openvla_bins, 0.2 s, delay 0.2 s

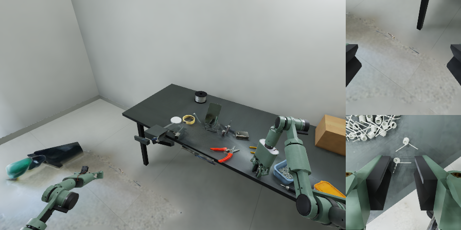R 443 303 870, 0 82 58, 22 56 -80, 23. L -444 325 927, 1 12 99, 100 0 -1, 75. Base. Camera 767, 0 -82 -58

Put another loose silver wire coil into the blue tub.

128 127 129 129 128 128 60 128 128 128 128 128 128 255 128 128 128
